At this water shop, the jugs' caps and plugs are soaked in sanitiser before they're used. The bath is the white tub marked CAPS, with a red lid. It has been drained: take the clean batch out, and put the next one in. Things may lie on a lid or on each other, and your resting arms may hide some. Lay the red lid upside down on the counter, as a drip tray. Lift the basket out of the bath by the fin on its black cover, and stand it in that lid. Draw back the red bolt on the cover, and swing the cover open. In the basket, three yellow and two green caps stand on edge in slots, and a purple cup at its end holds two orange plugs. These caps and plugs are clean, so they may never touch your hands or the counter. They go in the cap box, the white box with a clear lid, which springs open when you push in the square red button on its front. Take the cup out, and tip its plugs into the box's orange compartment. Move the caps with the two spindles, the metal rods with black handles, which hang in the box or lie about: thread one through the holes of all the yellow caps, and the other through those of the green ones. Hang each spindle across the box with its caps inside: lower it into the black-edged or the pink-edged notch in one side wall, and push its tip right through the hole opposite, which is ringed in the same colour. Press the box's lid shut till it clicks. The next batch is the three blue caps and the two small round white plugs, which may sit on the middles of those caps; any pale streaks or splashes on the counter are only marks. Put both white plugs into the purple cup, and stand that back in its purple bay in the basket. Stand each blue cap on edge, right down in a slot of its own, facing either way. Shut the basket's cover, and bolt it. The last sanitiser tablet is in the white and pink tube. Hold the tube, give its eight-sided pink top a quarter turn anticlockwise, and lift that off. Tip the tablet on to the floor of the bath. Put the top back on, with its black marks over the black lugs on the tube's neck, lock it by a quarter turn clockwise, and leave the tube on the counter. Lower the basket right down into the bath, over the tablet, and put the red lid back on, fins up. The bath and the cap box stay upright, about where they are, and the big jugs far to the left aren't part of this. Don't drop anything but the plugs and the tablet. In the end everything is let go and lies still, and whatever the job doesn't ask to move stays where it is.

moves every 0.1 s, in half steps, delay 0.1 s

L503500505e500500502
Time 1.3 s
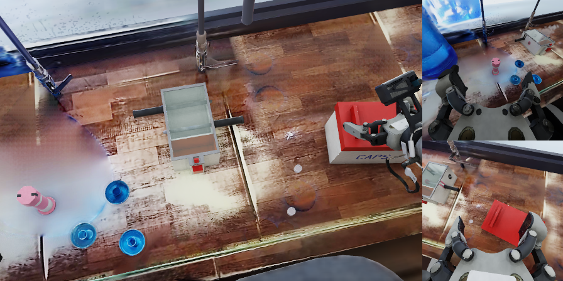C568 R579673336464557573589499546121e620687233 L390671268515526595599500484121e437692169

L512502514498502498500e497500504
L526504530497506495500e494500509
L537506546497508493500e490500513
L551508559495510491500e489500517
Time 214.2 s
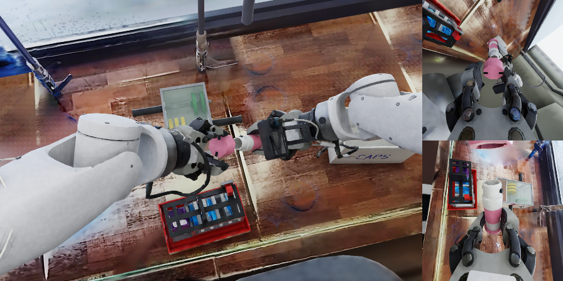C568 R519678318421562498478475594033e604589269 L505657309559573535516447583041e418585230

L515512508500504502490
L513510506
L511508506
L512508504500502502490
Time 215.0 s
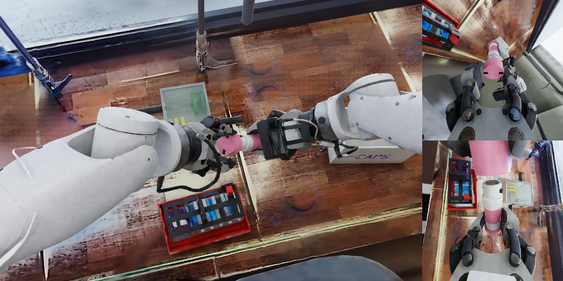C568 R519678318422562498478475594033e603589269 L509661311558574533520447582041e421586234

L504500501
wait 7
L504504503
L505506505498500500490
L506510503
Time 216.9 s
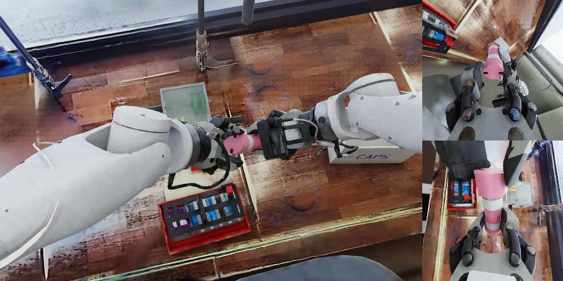C568 R519678318422562498478475594033e603589269 L513665314559574533520448583041e425588238

L504506501
hold
hold
hold
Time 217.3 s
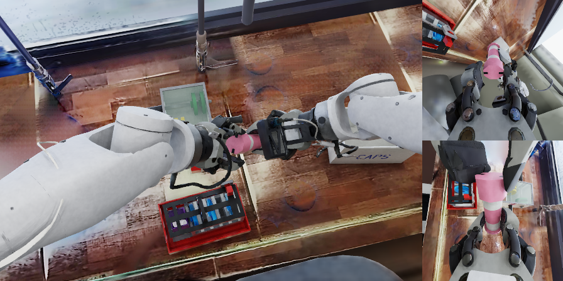C568 R519678318422562498478475594033e603589269 L513665314559574533520448583041e425588239

hold
L500500500522528512490
L500500500545556525490
R500500498 L500500498550566528490
L500500500552566529490
L500500500552566529490
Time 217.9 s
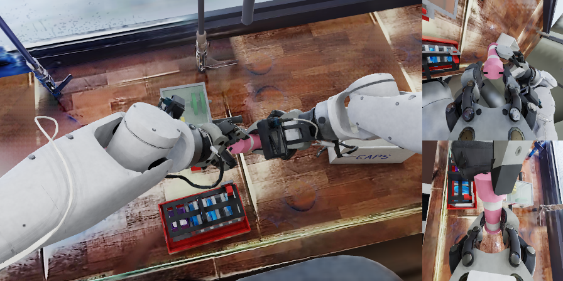C568 R519678319422562499478475594033e603589269 L513666314559574532561433542041e426587239

L500498500552566529490
R501498496 L500498500552566529490
L500498500552566529490e509490497
L500498500552566529490e509492497
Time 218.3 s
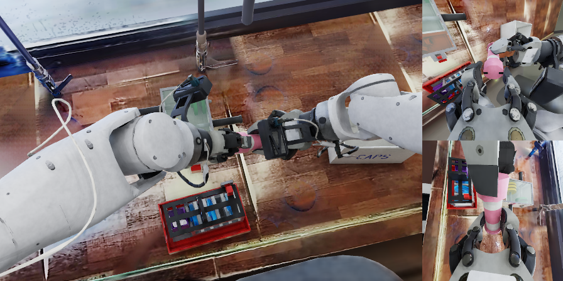C568 R519678318422562499478475594032e604589269 L513666314559574532581444480041e429585239

L500496502552564529490
R498498498500500500524 L500496502530536517490
R498498500500500500524 L502496502510510504490
R500500500500500500521
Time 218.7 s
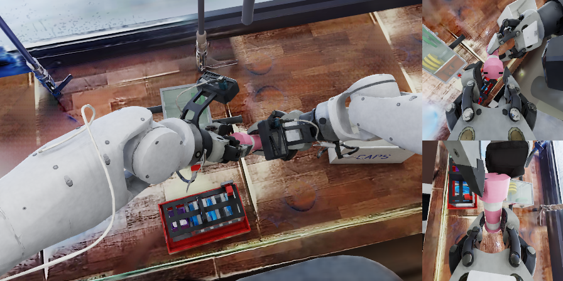C568 R519678318422562498478475594053e604589269 L513666314559574532576462447041e430583238

R504502503500500500505
R503502505
R503502505
R503502505
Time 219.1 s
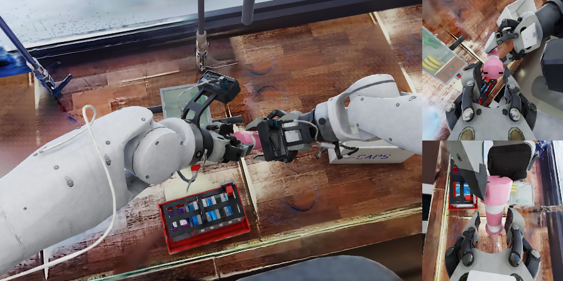C568 R519678318422562498478475594055e604589268 L513665314559574532576462447041e430583238

R519488505
R534476505
R547466508500504498500 L471504504495496507490
R552462506500506498500 L442508505490492515490
R536470502501514496476 L429506513491490517490
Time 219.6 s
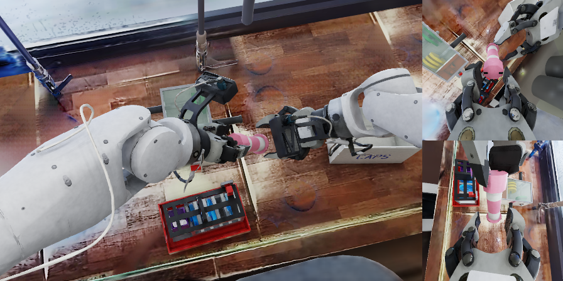C568 R526671317422563499480476595051e608585263 L506667314553579530580465450041e430582237

R519480495499520494476 L429504515492490515490
R497496483498528489485 L428506517492490515490
R483506481496534487500 L428508517492490515490
R476514472494536485500 L431510515492490515490
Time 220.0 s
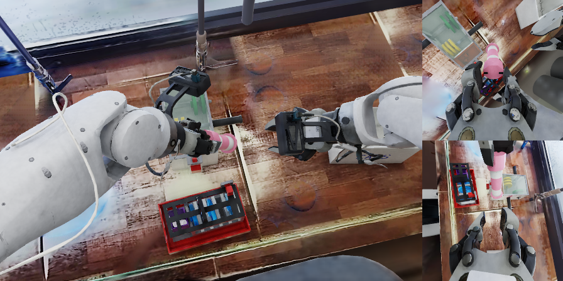C568 R525669315426566512497479598032e607579257 L494668316544585528585470456041e430582236

R474516472494536485500 L431512515489490517490
R472516469494534485500 L431516515489490517490
R470514469492534485500 L433518516490490515490
R470514469492536487500 L433522514490490515490
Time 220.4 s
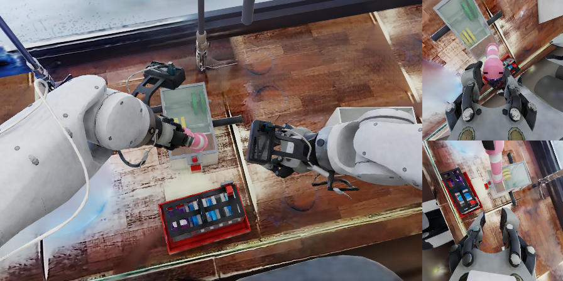C568 R519672310437573527522484596032e598572251 L480671319533591524590476464041e430582237

R468514471492536487500e457482487 L433522516490490515490
R468514471490534488500e459488493 L433524514490492515490
R466512470489534490500 L433524514490492515490
R468514471489534490500 L435526512488492514490
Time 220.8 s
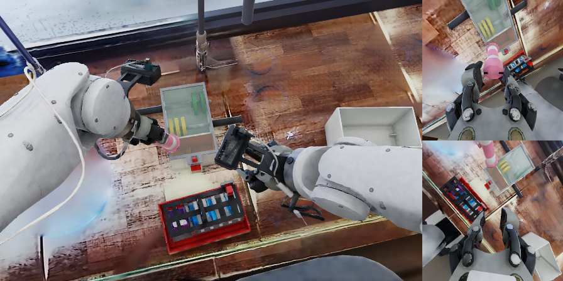C568 R512674305453580538550489586032e587568249 L465676321521596518595484472041e431585240

R467514468489534490500 L435526512488492514490
R467514468489534492500 L435528512490492515490e501528522
R466514470489534494500 L437530512490490513490e499532522
R466514472487536494500 L442532511488490510490
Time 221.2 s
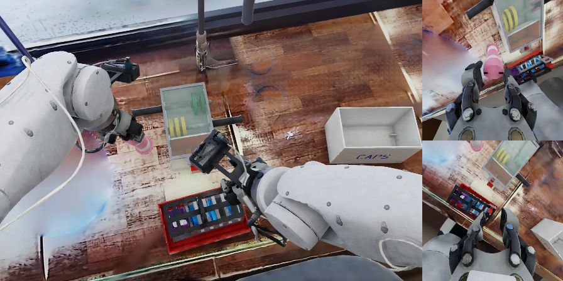C568 R506676299465584542568492573032e579568249 L454681323513598512597490478041e432589244

R464512472486536496500 L438532510488492512490
R462510474488536498500 L438534510488492512490
R462512474488536498500 L440536511488492512490
R461512476488534498500 L448540510488492510490
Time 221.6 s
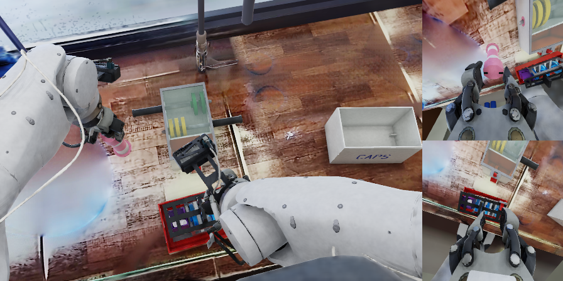C568 R500679294479589541586497551032e569569251 L441687325504600505599497484041e433596249

R461512476488534500500 L454544509491494509490
R469520481492528501500 L471550505495496507490
R478526488494518499500 L484550501495498503490
R487526492494512499500 L494542499
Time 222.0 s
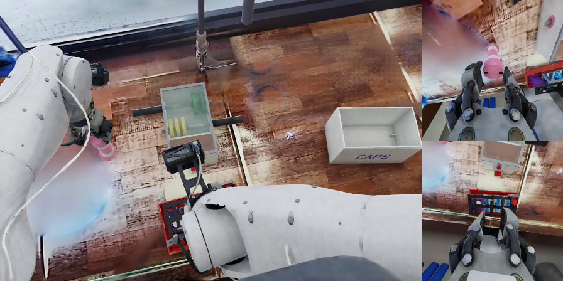C568 R494682289487592538594499534032e561572252 L435696327500600500599500487041e435604253

R492524499498508500500 L496522499
R498524502 L500508500
R500522502
R502518502
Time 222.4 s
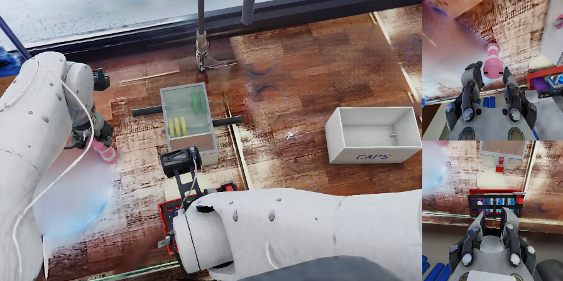C568 R493687288488592538595500531032e557574254 L434698327500600499599500487041e435606254

R502516502
R501514504
R502514502
R502514502498502500500
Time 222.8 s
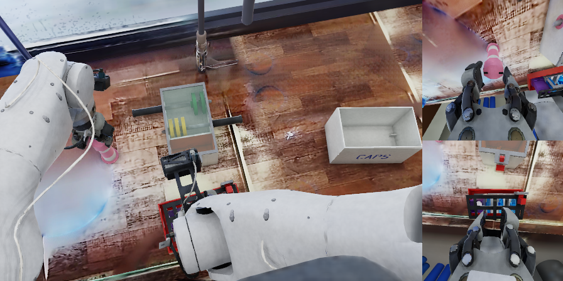C568 R493689288488592538595500531032e556575255 L434699327500600499599500487041e435606254

R501512504
R501506506
R501502504
R501502504
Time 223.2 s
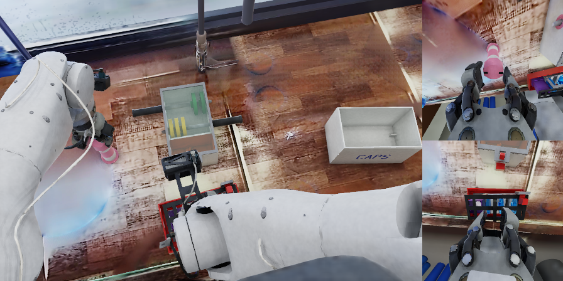C568 R493691288488592537595500530032e555576255 L434699327500600499599500487041e435607254

R501502504
R501500504
R501500504
R501500504
R501500504
R501500504
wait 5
R502512498 L498506502
R504524499 L496514501500498498490
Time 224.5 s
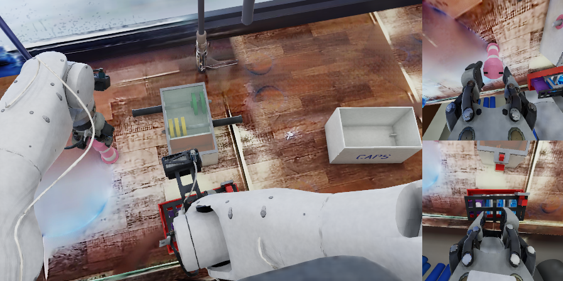C568 R493691289488592537595500530032e554576256 L434699327499600500599500487041e435607254

R504532499 L496516499
R502532498 L498514500
R502524498e502522527 L500508500
R500516500e508520528 L500504500
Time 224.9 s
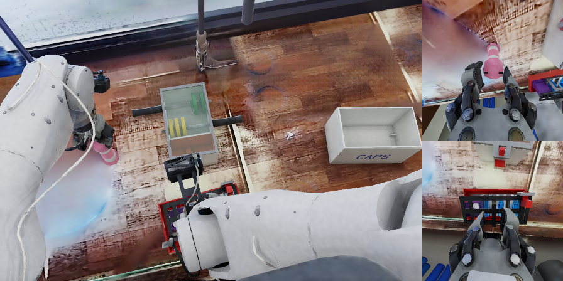C568 R494697289489592537595499530032e553579258 L434701327500600500599500488041e435608254

R496506497500500502467 L500504500500498500520
R496500499500500502467 L500504498500498500520
R498498500500500502480 L500502498500500500518
R498498500500500500492
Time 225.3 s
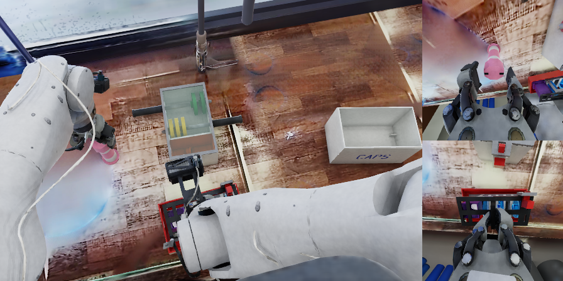C568 R494698289489592537596500530008e553581261 L434702327500600500599500488060e435608254

R498498500500500500492
R498498500500500500492
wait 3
L500484500
L500468500
L500472500
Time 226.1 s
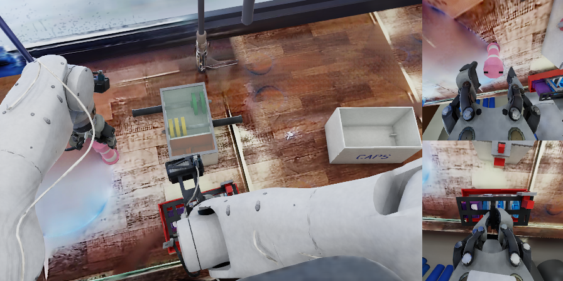C568 R494698289489592537596500529008e553581261 L433698327499600500599501488060e435607254

L502476500
L504476499
Re507506509 L504472501
Re507506509 L504478501
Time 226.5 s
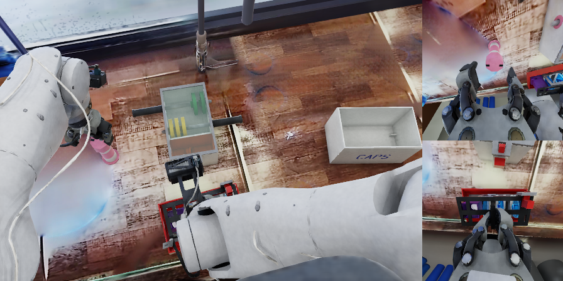C568 R494698288489592537596499530008e554581261 L433694327499600500599501488060e435604253

L504482501
L504486501
L504486501
L504486501
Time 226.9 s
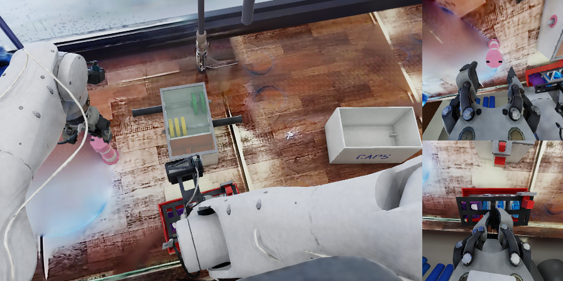C568 R494698288489592537596500530008e554581262 L433691327499600500599501488060e435603252

L504486501
L504490501
L504494501
L502496500
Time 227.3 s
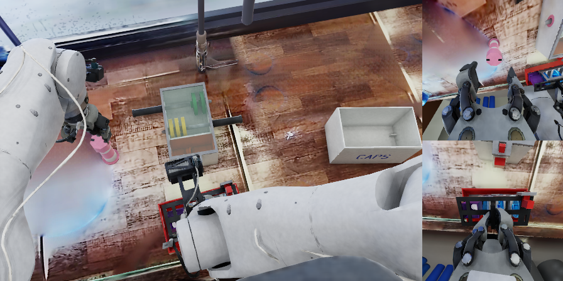C568 R494698288489592537596500530008e554581262 L433690327499600500599501488060e435602252

L502496500
L504498501
L504498501
L504500501
L504500501
L504500501
L504500501
L504500501
L504500501
hold
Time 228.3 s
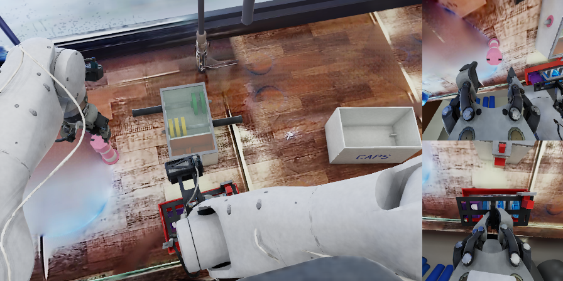C568 R494698288489592537596500530008e554581262 L433689327500600500599500488060e434601252

hold
hold
R500484500 L518504478504494499466
R500468500 L535510457510490500466
R498454500 L542510442512490500477
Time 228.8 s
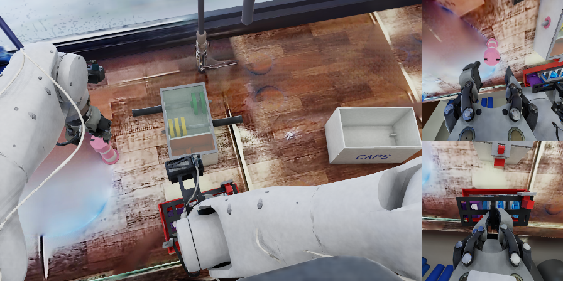C568 R494694289489592537596499529008e557579261 L438691322500600505600500493030e432596248

R498446500 L540510440512490502495
R515444506 L538512439510490502500
R532444515502502502492e537460459 L540512440510490502500
R549456524500506502492e539460460 L540512441512490502500
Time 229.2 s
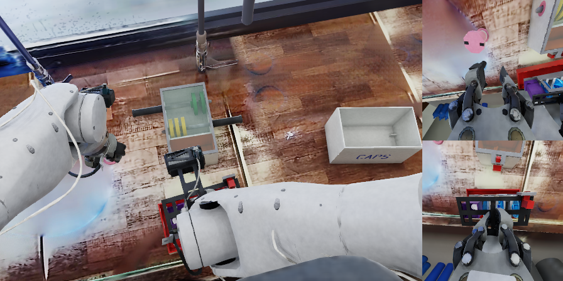C568 R498684290489592537596500529008e563574257 L446694311498599514600502502027e428587240

R560464532502506500492 L544510442512492500500
R566470533500506498492 L544510440512490500500
R564470528500506500492 L544512442512490500500
R562470530500506500492e547480473 L544512440512492500500
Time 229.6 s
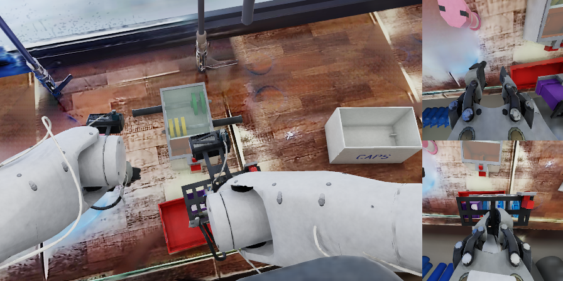C568 R508679296490592538596499526008e571570252 L453696302496598522600502509027e425584235

R562472528500506500492e543480470 L544512442512490502500
R564472530500506500492 L544512442510490502500
R564476528500506502492 L546514440510492500500
R564480530500506502492 L544516440512492500500
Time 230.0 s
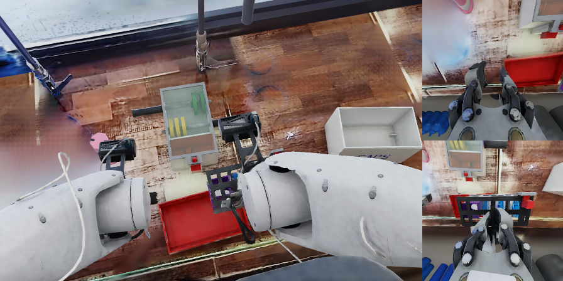C568 R522674302492592538597499523008e581567248 L462698290492595531598502518027e423584234

R564484528500506500492 L544516438512490500500
R566490529500508500492 L544516440510490500500e527496519
R566494529498508500492 L544518442508492501500e549484524
R568496529498506500492 L527524460509494506500
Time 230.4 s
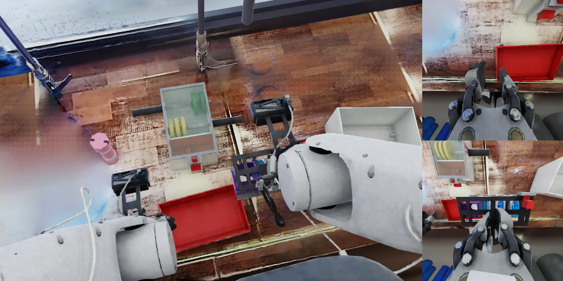C568 R535672308494592538598499519008e590567246 L471702280489592539596500526027e425586237

R566496531500506502492 L523534471506496501500
R566498529500506502492 L511548492e536520538
R567500527498506500492 L501558508500500502500e536526540
R568498529498508500492 L490538511
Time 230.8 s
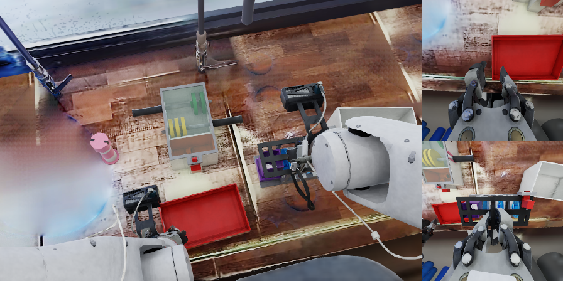C568 R547672314495592538599499517008e596568245 L473709279489591540596499528027e431588242

R568496533500508500492 L494516499
R568496533500506502492
R566496531500506502492
R568496531500508500492
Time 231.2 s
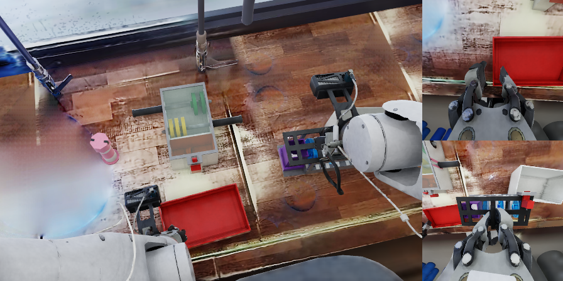C568 R560672320496592538599499513008e602569244 L473711279489591540596500528027e433590245

R566494531500508500492 Le510492500
R566494531500506500492 Le512490500
R568492531500506500492
R568492531500508500492e531514499
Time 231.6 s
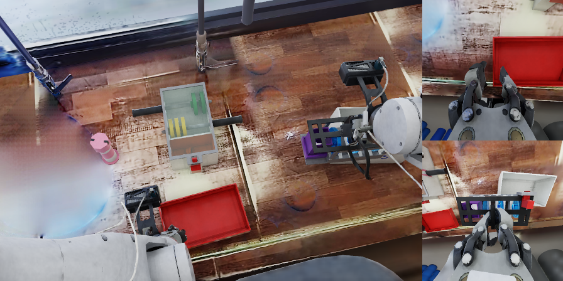C568 R575672327498592539600498509008e607571243 L473711279488591540596500528027e434589245

R568492533500508500492e530514501
R566492533500506502492
R564492530500506502492
R542496517
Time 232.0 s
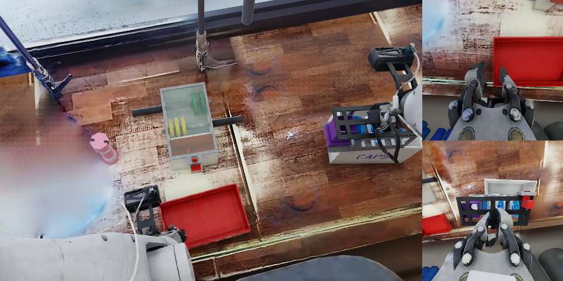C568 R587670333499592539600499505008e611573244 L473711279488591540596500528027e434589245

R534498514
R532498513500502500492
R538496516
R526498512498504500492
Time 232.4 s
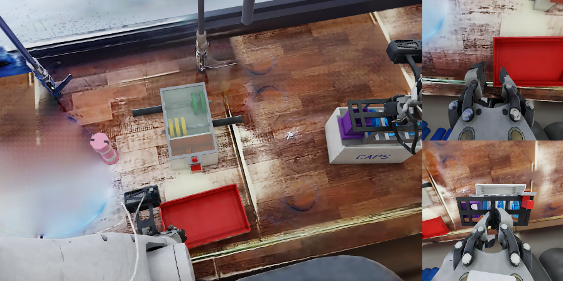C568 R593670335499592539600499504008e612574244 L472711279488591540596500528027e434589245

R519506509
R512512504
R508514501
R505510505
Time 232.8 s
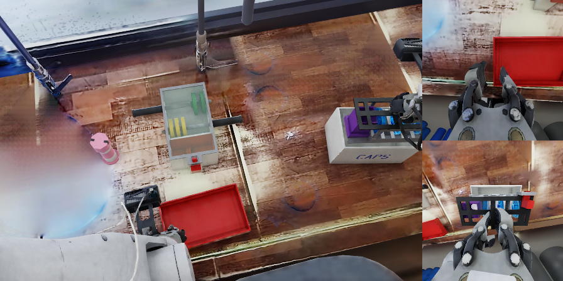C568 R596672336500592538600499503008e613575246 L472711279488591540596500528027e434589245

R505508505
R507508505
R508508503
R506506503
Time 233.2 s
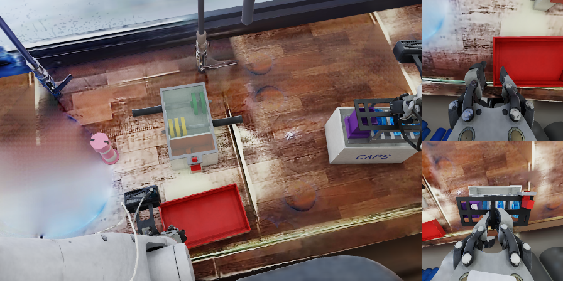C568 R597674337500592538600499503008e613576246 L472711279488591540596500528027e434589245

R504502503
hold
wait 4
R500518502 L501510504
R500540502 L501522508
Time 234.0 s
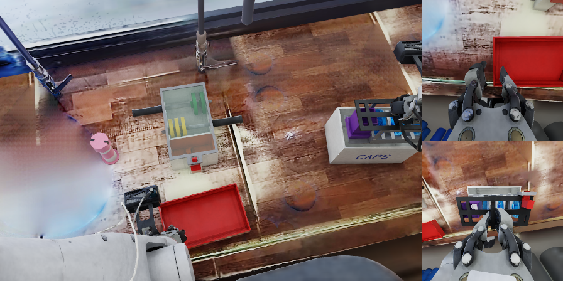C568 R597675338500592539600499503008e614577248 L473712279488591540596500528027e434590245

R499554496 L498528512
R497556493498502500492 L496528514
R497554495 L496520512
R497554495 L499512508
